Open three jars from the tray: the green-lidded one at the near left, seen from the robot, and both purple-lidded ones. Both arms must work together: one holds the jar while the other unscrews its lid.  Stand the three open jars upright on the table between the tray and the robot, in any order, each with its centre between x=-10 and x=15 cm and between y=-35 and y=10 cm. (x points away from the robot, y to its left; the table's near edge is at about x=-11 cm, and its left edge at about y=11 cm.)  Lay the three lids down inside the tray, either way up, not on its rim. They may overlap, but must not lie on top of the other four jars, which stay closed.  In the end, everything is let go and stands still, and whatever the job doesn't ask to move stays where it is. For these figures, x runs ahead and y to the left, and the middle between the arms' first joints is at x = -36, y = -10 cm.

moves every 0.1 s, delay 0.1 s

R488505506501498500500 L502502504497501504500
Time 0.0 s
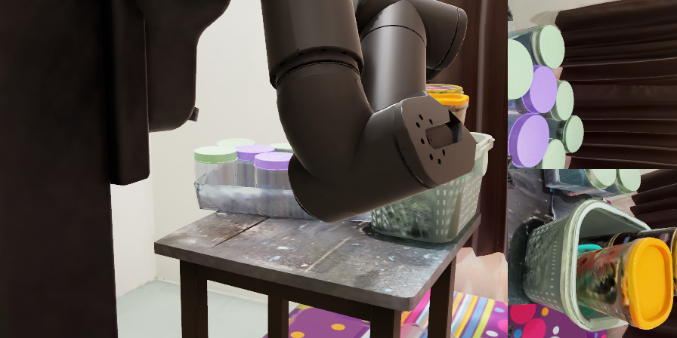C513 R560549506531559575592501461108e524532385 L468546564564526572574500433109e374524452

R477511513502496500500 L505505509495503508500
R466517516502494501500 L507498513496504508500e494515541
R465518515502493501500e509492491 L507498514495504508500e497515546
R464518515502493501500e511493494 L506499514496504509500
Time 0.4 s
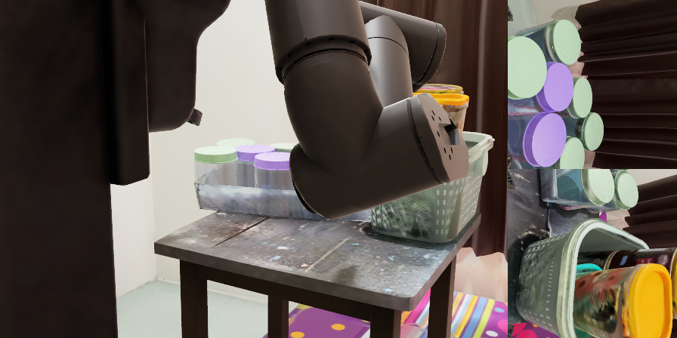C513 R552552511528555579594502465108e525530383 L470550567564540566571502430109e374529462

R477514509500496501500 L504496512499502506500
R476514510500496501500 L505496511498502506500
R474512515503495499500 L506502511495503508500
R467516516503494500500 L507497516496503508500
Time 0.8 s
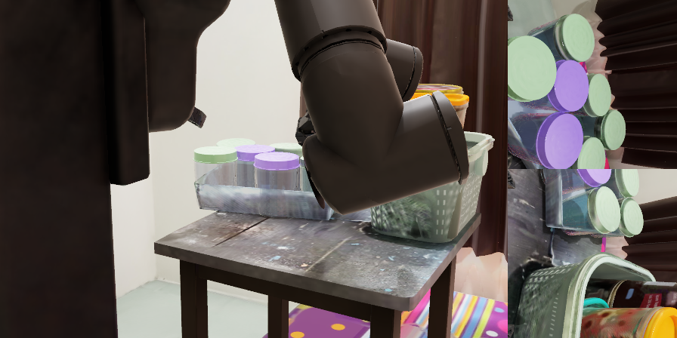C513 R543557516523553582596502471108e527529383 L472552570561552560568505427109e377534477

R476512510501495501500 L505497512497502505500
R477511511501495501500 L505497512497502505500e513503538
R474511515502495500500 L505503511495503508500e518502546
R467516516502494500500 L505500517496503509500
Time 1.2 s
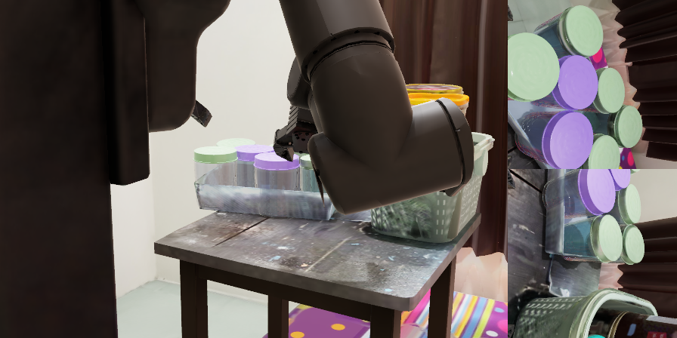C513 R533562522517551585598503478108e528530384 L474553573558562553564506423109e384537493

R478510511502496500500 L506499511497502505500
R478510511502496501500 L503500514497502506500e493480547
R474511515503496500500 L503505512495503509500e492472556
R468515517502495500500 L502504518494503511500e498467559
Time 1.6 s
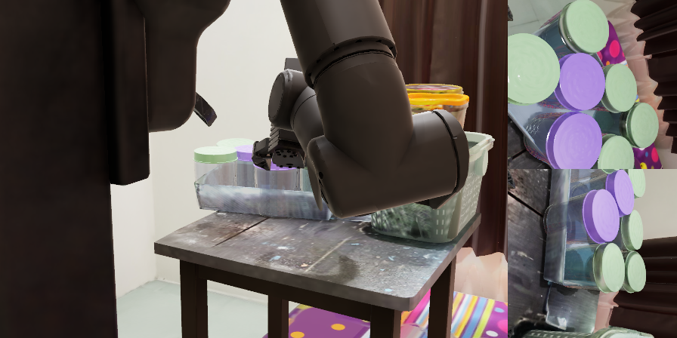C513 R523567527512548587599503484108e528533388 L476554576553571546560507420109e386533511

R477510511501496501500 L502502514496502507500
R478509512502496501500 L504503511497502506500
R474512515503495500500 L505508508494503508500e508477533
R468515516502494500500 L505507512494503510500e509470538
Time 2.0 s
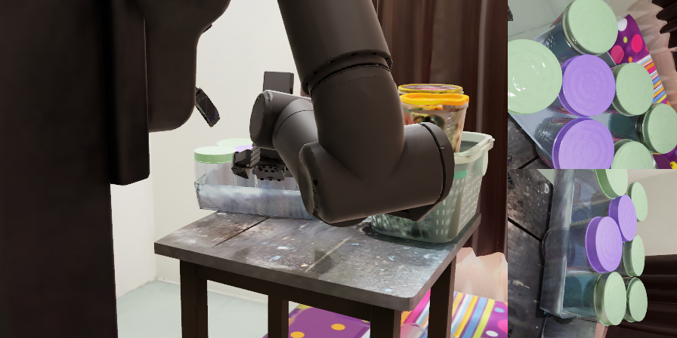C513 R513571532507545589599504490108e526535392 L478556581547580538556508417109e388524528

R479509511502496500500 L502504511497502507500
R479509512502496500500 L503505508496502506500
R474512515502496500500 L502510507494503509500e512477525
R468514518503495500500 L504510510494503510500e514470528
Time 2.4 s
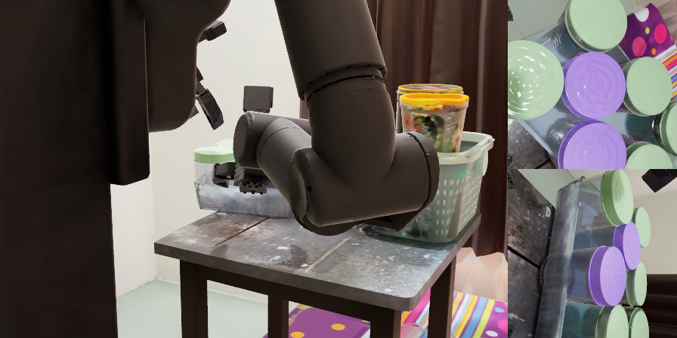C513 R503576537502542591600504497108e524538397 L479559584539587530551507415109e392515539

R479509512502496500500 L502505508497502506500
R481511513501496500500 L502506506497502506500
R478512520503495500500 L501511505495503509500
R473515523503494500500 L503512505493504510500e520469522
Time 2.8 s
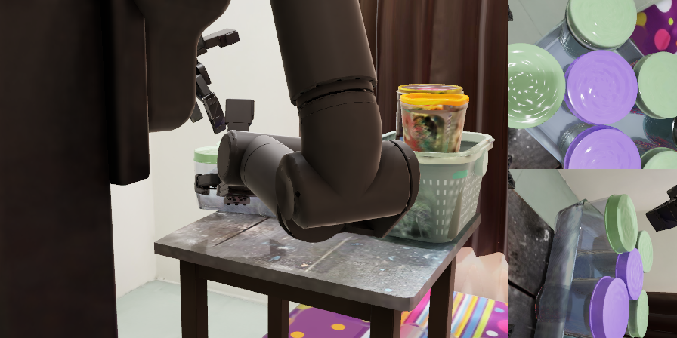C513 R494581543496539592600504503108e522541403 L480563586530593523548507412109e397507547

R484510515502497499500e503504519 L501506505496503506500e511475515
R486509517502496500500e506504522 L499508507497502508500
R484512522503494499500 L499514504494503511500
R486512521503495499500 L502512503494504510500
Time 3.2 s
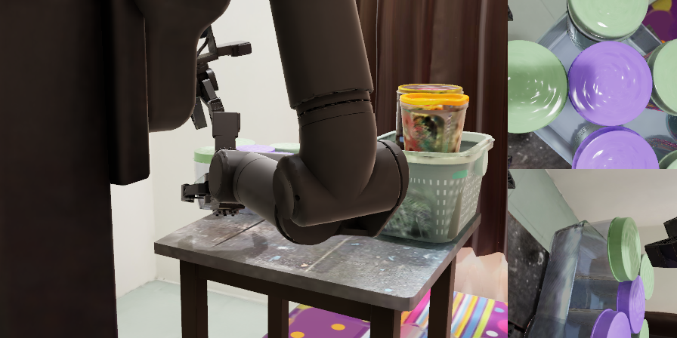C513 R486586551490536593599503510108e521543412 L480568587519597513543504410109e405497553

R488509518503494500500 L499508506495504510500
R492508516503494500500e508501522 L498508503495503510500
R495507514502496499500e510500521 L499506503496503510500
R496504509501497499500 L498504503497502506500e520481504
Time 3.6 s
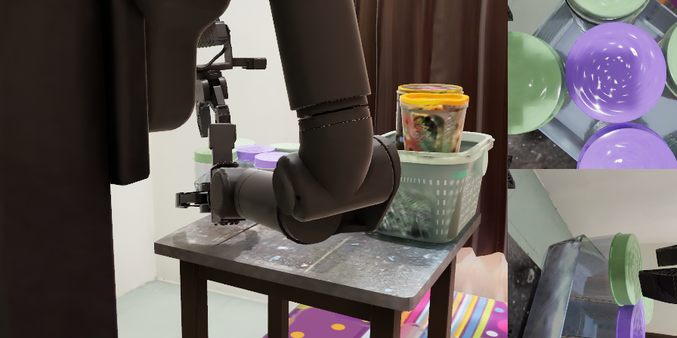C513 R482590558483532593598503517108e522543420 L481572587506600503537500407109e416488557

R497503507502496499500 L498503504499501504500
R496502508503495500500 L497504504500501503500
R498504508502496499500 L500504501
R498503507502497499500e509498513 L500504500499500501500e506488501
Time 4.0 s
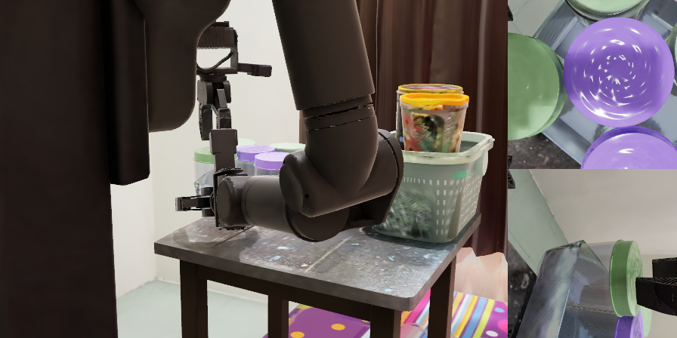C513 R481592561478530593597502523108e524543425 L480574588501600500535500406109e422483558

R496502506503495500500e511497514 L500502501e506485502
R498503506503494499500 L497500504
R500504505502495499500 L499499502
R499502503501497499500
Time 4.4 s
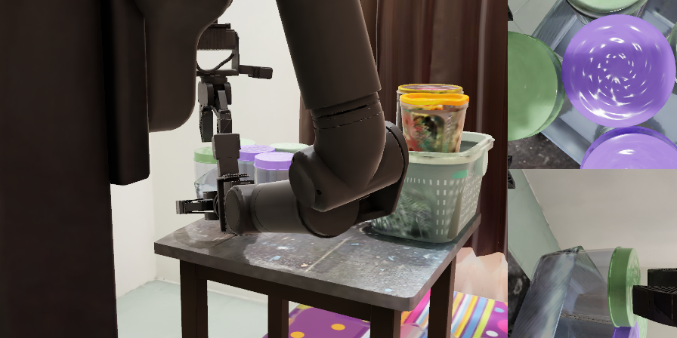C513 R480593563472527592596500529108e527543429 L480574588500600499535499406109e423480558

R499500502 Le502493501
R498499501 Le502493501
L499499503
hold
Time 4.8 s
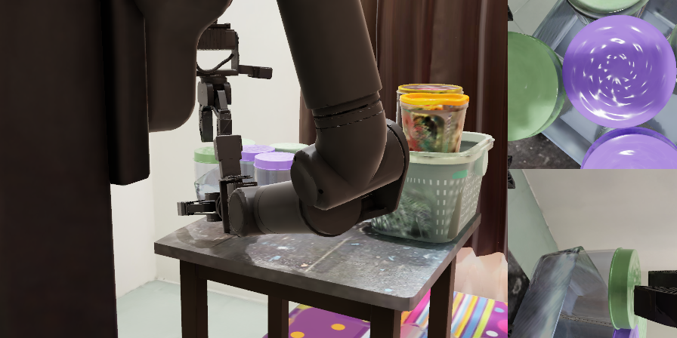C513 R480593564470526592595500531108e527542430 L480574588500600499536499407109e423478559

hold
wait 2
L500503501
L500506501
L500508501
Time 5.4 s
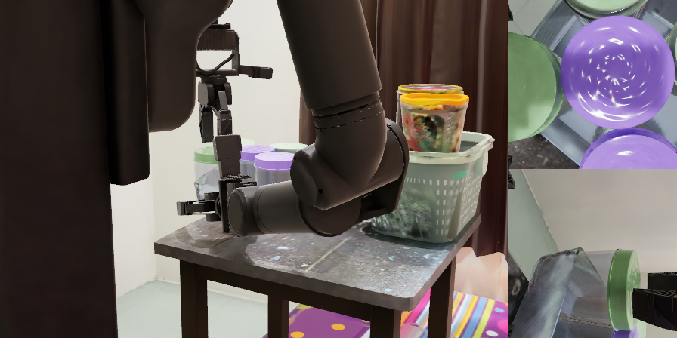C513 R479593564470526592595500531108e527542431 L480575588501600500536500407109e424478559

L500508500e505494500
L499505499e504492500
L497500503
hold
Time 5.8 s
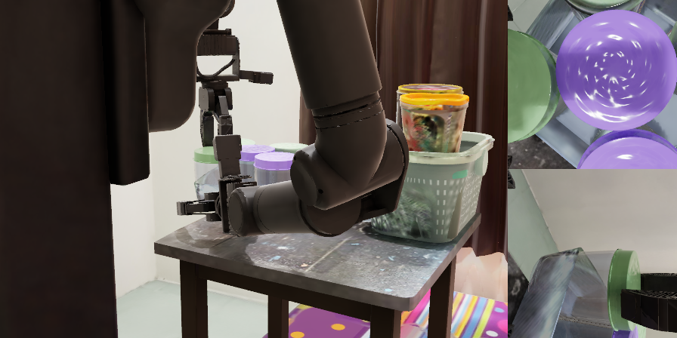C513 R479593564470526592595500531108e527542431 L481577588500600499536499407109e425477559

hold
hold
hold
L500500500500500500462
L500500500500500500462
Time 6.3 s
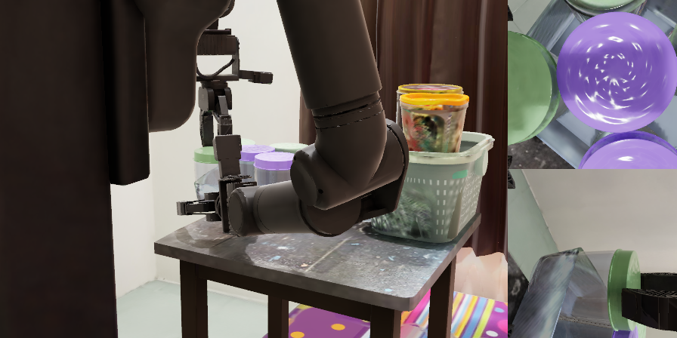C513 R479593564470526592595500531108e527542431 L480577588500600499536499407107e425477559

L500500500500500500467
L500500500500500500482
L499501499500500501482
L500501499500500501482
L500492499
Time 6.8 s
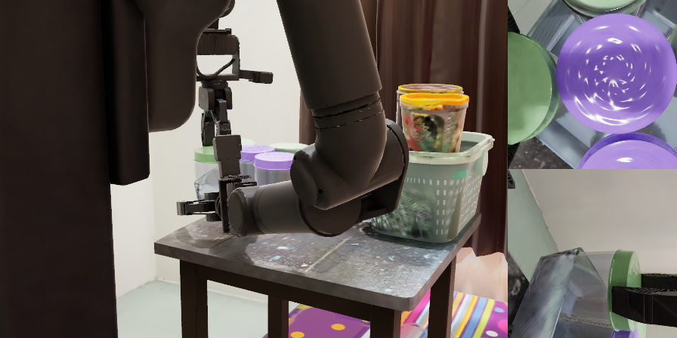C513 R479593564470526592595500531108e527542431 L481577588500600500536500407090e425476559

L499483499
L501467501500502499490
L502456501501504499490
L504448497501506499490e495462500
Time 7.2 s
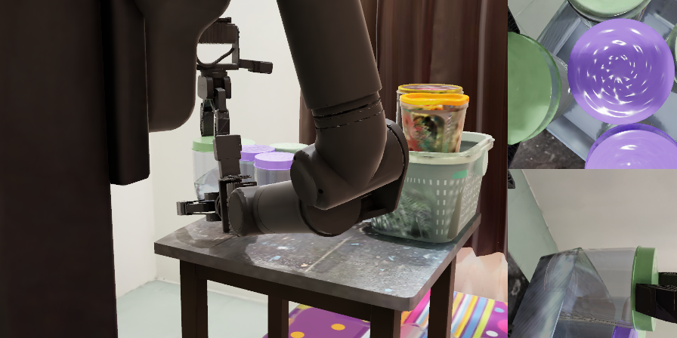C513 R479593564470526592595500531108e527542431 L480569588499600499534499406090e424472559

L506445491500508499490e497458498
L506465483502508500490
L509488472502507500490
L509500463499506501490
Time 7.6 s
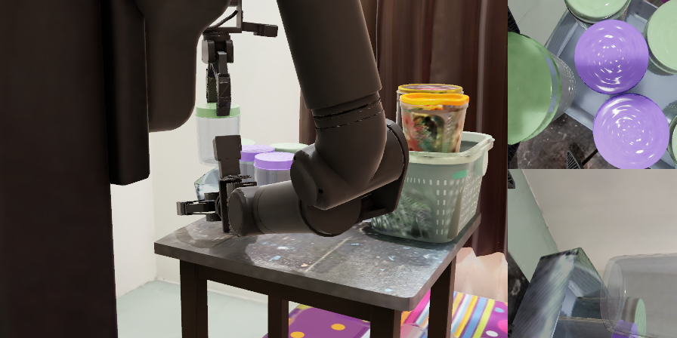C513 R479593564470526592595500531108e527542431 L483552582500600500525500403090e422460559

L506500479499504500490e503486498
L508501480500504500490e505483497
L508500476502505501490
L513503466500506500490
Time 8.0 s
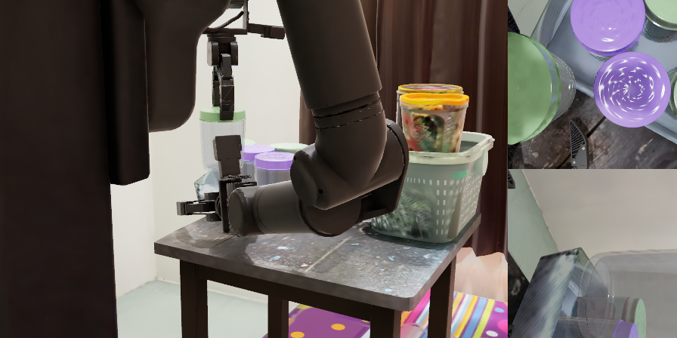C513 R479593564470526592595500531108e527542431 L486553571500600500519500402090e424457558

L508502478500504500490
L512502481500504500490e513490496
L520502478501505500490e521489494
L523502472500507501490
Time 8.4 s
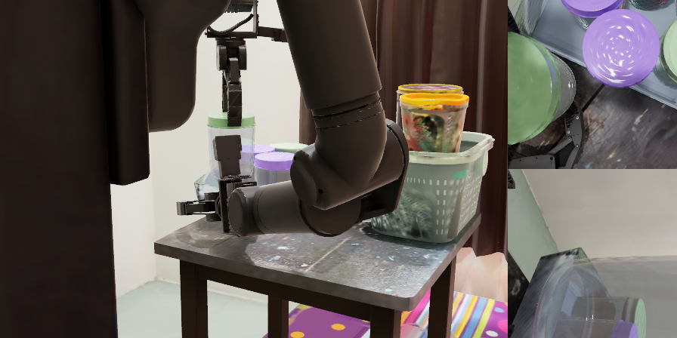C513 R479593564470526592595500531108e527542431 L491554561500600500513499401090e428455557

L514502483500504500490
L518502487500503500490
L526503485500504500490
L532504480500506500490
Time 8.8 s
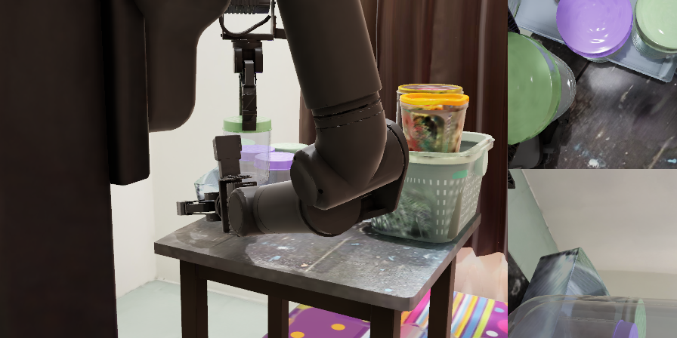C513 R479593564470526592595500531108e527542431 L500555554500600500506500400090e436454555

L520502487500504500490
L521503490500504500490
L528504490500505500490
L535505484499506500490
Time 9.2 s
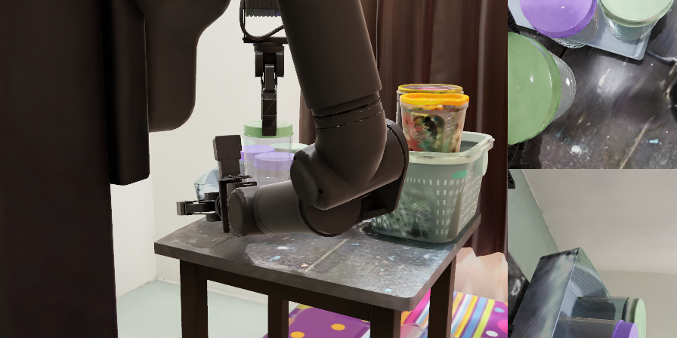C513 R479593564470526592595500531108e527542431 L510556549500600500499500400090e447455551

L529514487500507500490
L524523490500507500490
L512518492499504500490
L504516496499505500490
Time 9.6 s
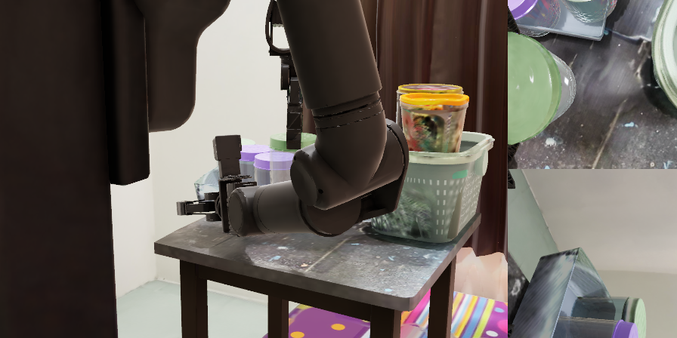C513 R479593564470526592595500531108e527542431 L521562544500600500490500401090e458460546

L501520500500507500490
L499515497500505501490
L498513495499505501490
L500513499500507500490
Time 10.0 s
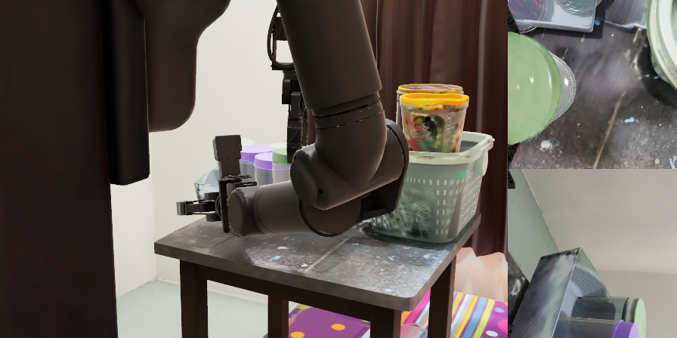C513 R479593564470526592595500531108e527542431 L522568544500600500483500402090e460464545

L499514498500509500490
L499512497500509500490e498511502
L499507498500505500490e498511502
L498506495498505501490
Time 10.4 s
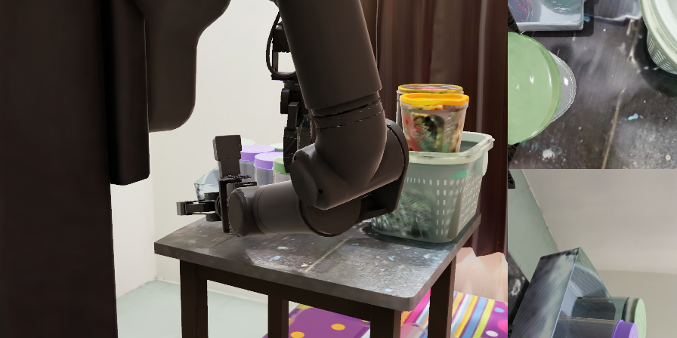C513 R479593564470526592595500531108e527542431 L522573545500600501472501404090e460466545

L500506497499507500490
L500505499501505500490
L499504499500505500490
L500505500500508500490e497507502
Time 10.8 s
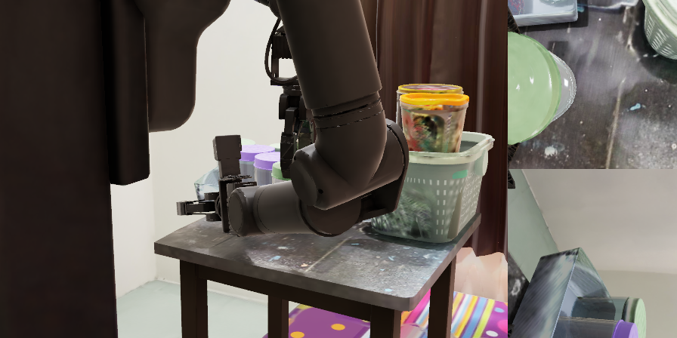C513 R479593564470526592595500531108e527542431 L522575544500600500465500406090e459467546

L499506500500507500490e497510503
L499507496499504500490
L500504496
L500502498
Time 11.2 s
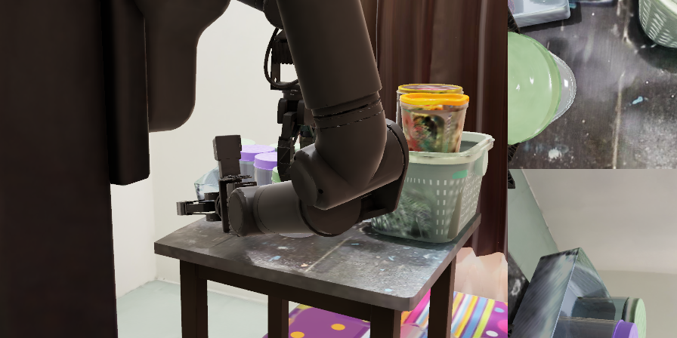C513 R479593564470526592595500531108e527542431 L522577544500600500457500410090e459469546

hold
hold
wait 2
L500500499500500500520
L500499499500500500520
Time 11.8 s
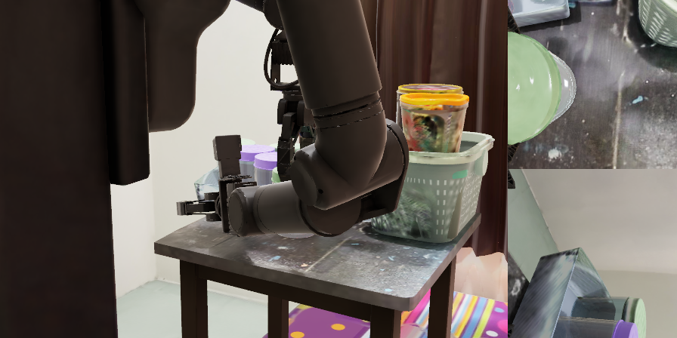C513 R479593564470526592595500531108e527542431 L522578544500600500457500410090e458469546

L499485501500500500516
L498472503500499500508
L496474518e488489508
L491483530500498500500e484495510
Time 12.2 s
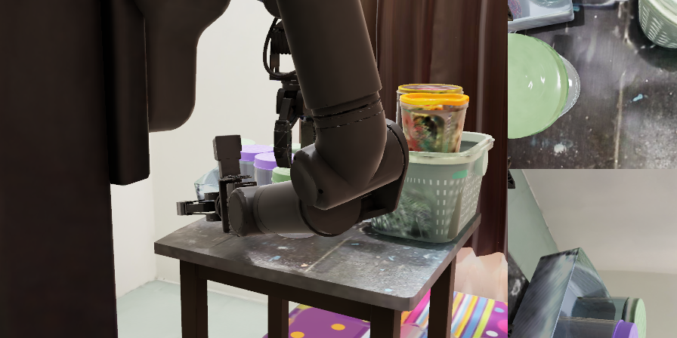C513 R479593564470526592595500531108e527542431 L521572545500600500457500410108e457466547

L488490532
L489494532
L488498535501498500500
L486500538501497500500
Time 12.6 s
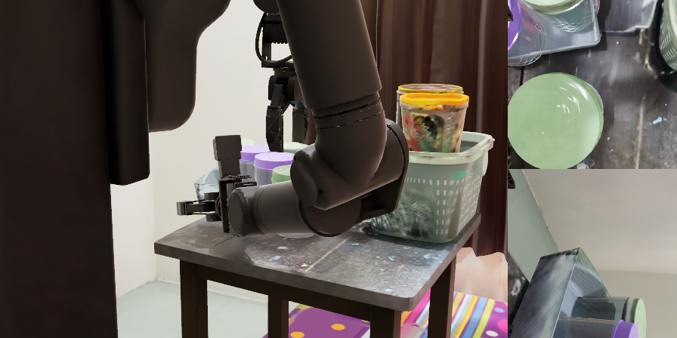C513 R479593564470526592595500531108e527542431 L517568557500600499458499409108e451464550

L491499524e489504506
L491498524e489506506
L490500526499498500500
L487501535
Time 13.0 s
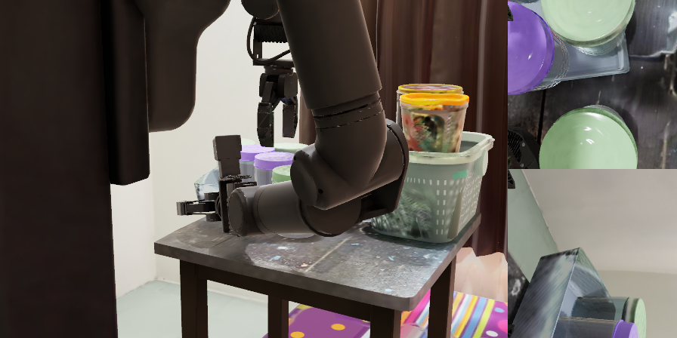C513 R479593564470526592595500531108e527542431 L513568568500600500460500409108e447464553

L491501524
L491499524
L490499529500498500500
L486499537501497500500
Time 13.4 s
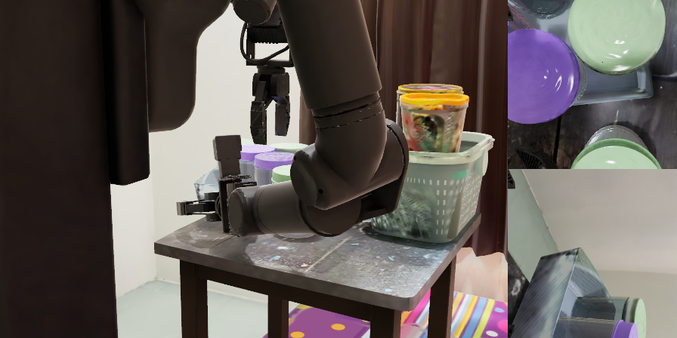C513 R479593564470526592595500531108e527542431 L509569578500600499461499408108e444465554

L487499536501497500500e491509504
L487499535500497500500e492511503
L492501520
L494503516500498500500
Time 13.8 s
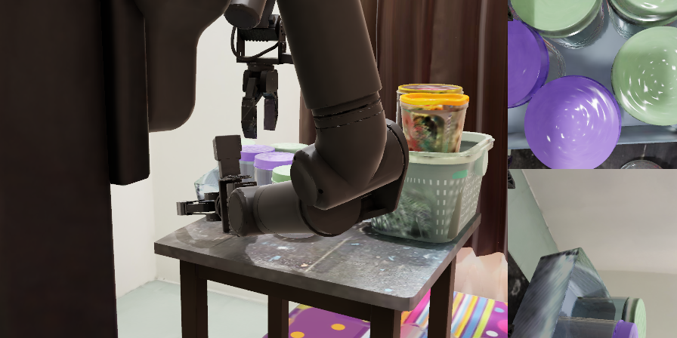C513 R479593564470526592595500531108e527542431 L504568592500600500464500407108e441468555

L493506518500498500500
L494505513
L496506508500498500500
L497509508500498500500
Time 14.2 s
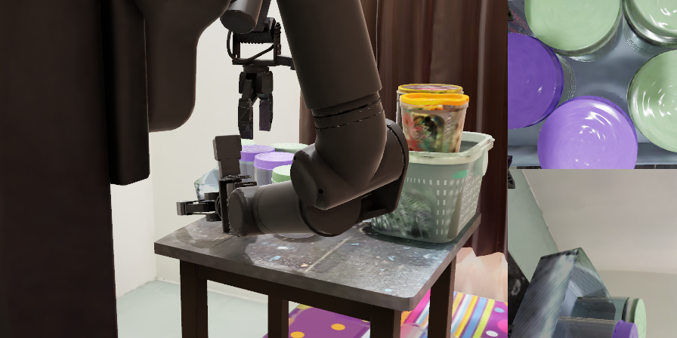C513 R479593564470526592595500531108e527542431 L502570597500600500466500406108e441470555

L496511507500497500500
L497511503
L499506501
L500505501500498500500
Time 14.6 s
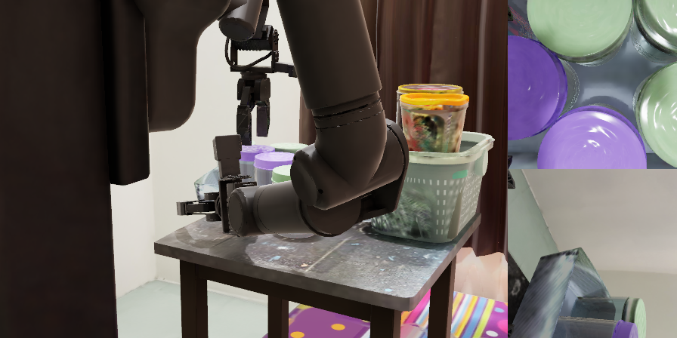C513 R479593564470526592595500531108e527542431 L501574599500600500468500405108e442473555

L501506502
L500505500
L500504500500498500500e499509500
L501505500500497500500e499510499
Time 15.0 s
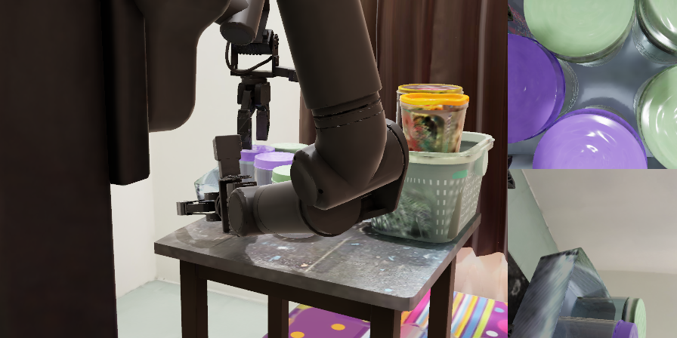C513 R479593564470526592595500531108e527542431 L501576600499600500469500405108e443475554

L500507498499496499500
L499506500500497500500
L500503501
hold
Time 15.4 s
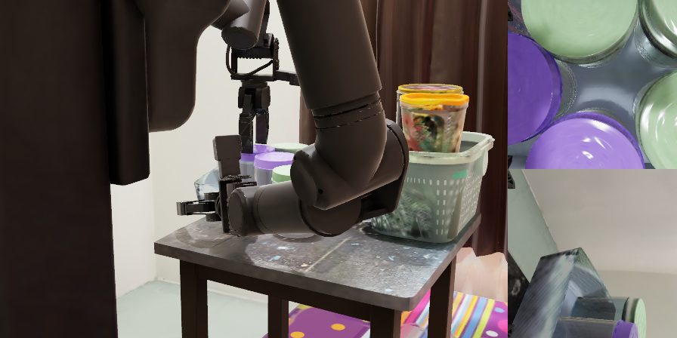C513 R479593564470526592595500531108e527542431 L501578599500600500472500404108e443477554

hold
hold
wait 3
L500500500500500500462
L500500500500500500462
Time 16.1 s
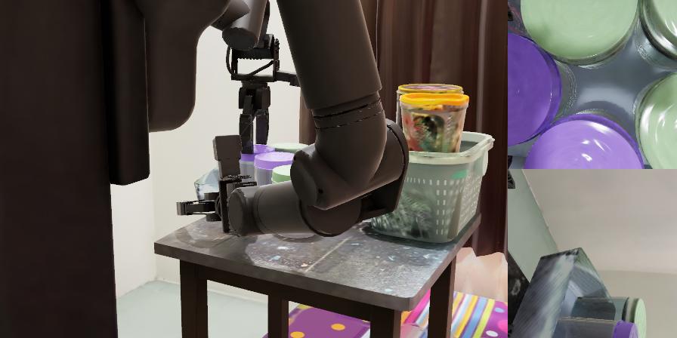C513 R479593564470526592595500531108e527542431 L501578600500600500473500404106e443478554

L500500500500500500467
L499500500500500500483
L499499501500500500482
L499498501500500500482
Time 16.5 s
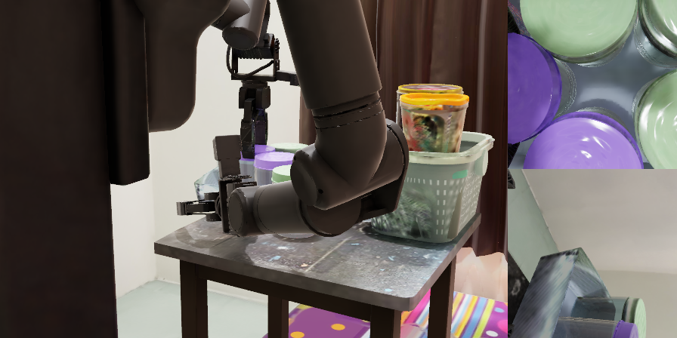C513 R479593564470526592595500531108e527542431 L501578599499600500473500404089e443477554

L498489500
L497481498
L495469497501504499490
L493463495500508499490
L491459494500514500490
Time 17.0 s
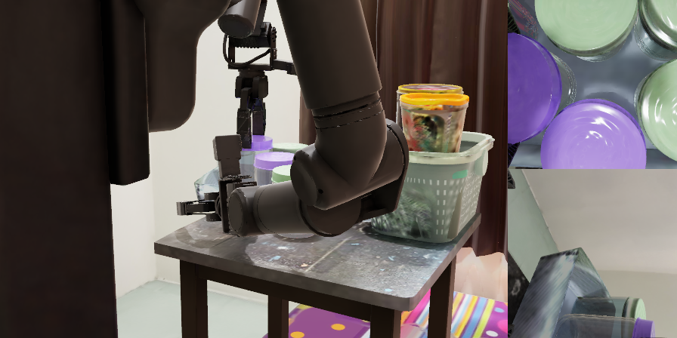C513 R479593564470526592595500531108e527542431 L499570597500600499470499405089e438471556

L489459493501519500490
L488459492501520500490
L488459492501520500490e468476502
L489460491501520499490e469479500
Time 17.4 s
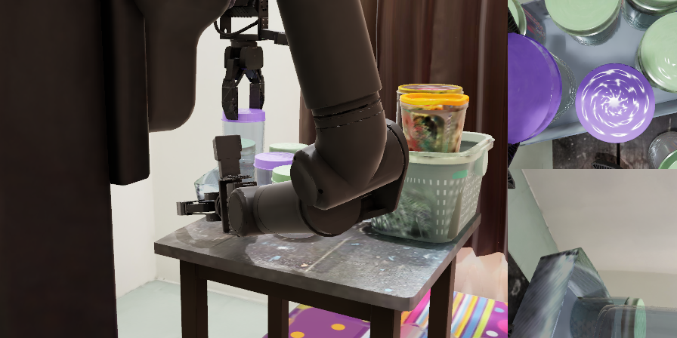C513 R479593564470526592595500531108e527542431 L495554593499600499446499416089e427459558

L490461489500519499490
L488465484501519500490
L487472477501519499490
L488485470500519500490
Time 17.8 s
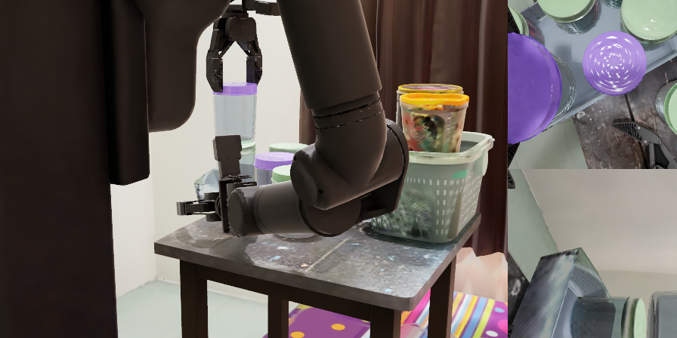C513 R479593564470526592595500531108e527542431 L490540587500600500424500434089e415451557

L490494467500518500490
L493499475500512500490e484501499
L492499476500512500490e484503499
L492499469500516499490
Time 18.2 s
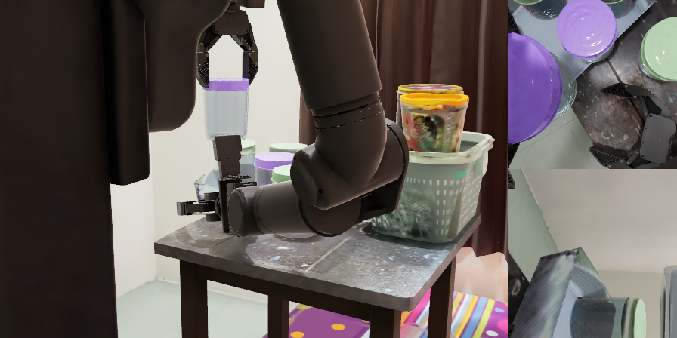C513 R479593564470526592595500531108e527542431 L486538576499600500412499453089e407449556

L494499474500513500490
L493498476501512500490
L491499470501516500490
L493499475500512500490
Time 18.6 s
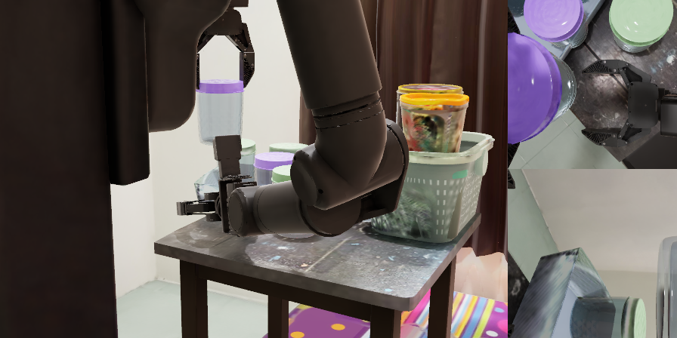C513 R479593564470526592595500531108e527542431 L484538564500600500404500471089e402449555

L495511482500513500490
L494522481500517500490
L493518484499511501490e496512502
L496522494499511500490e500515504
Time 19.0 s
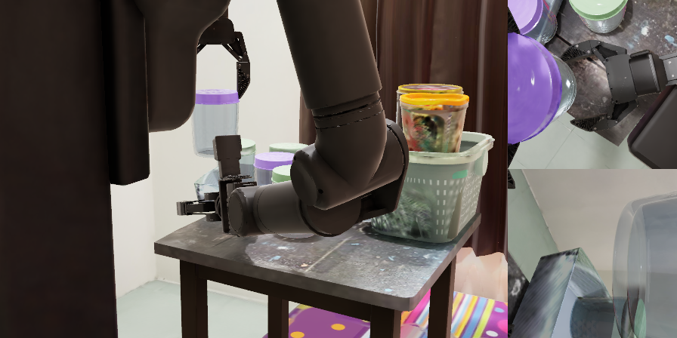C513 R479593564470526592595500531108e527542431 L481542556500600501400500491089e400450555

L501530499500515499490
L498526498499511501490
L498527498499512501490
L500532501500515500490
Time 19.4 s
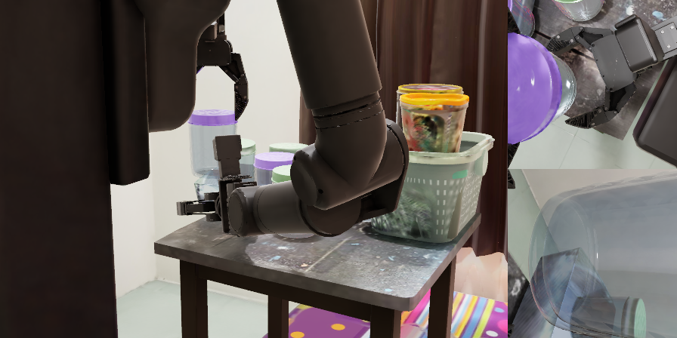C513 R479593564470526592595500531108e527542431 L482552555500600500400500510089e402455557

L496527499500511501490
L497524499500512501490
L500525500500516500490
L498518500499511501490e507513502
